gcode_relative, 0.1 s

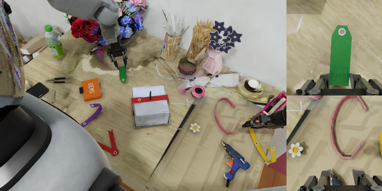R 511 -351 137, 11 40 -91, 54 -80 -28, 36. L 567 252 60, 2 -16 -99, -66 74 -14, 33. Camera -14 -225 848, 50 31 -81, 52 -85 0

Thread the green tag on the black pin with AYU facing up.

T1 G91 G1 X0.0 Y4.9 Z1.4 A0.9 B0.2 C-0.5 S36.9
T2 G91 G1 X-1.4 Y-3.3 Z2.9 A-1.0 B-0.2 C-0.2 S26.4
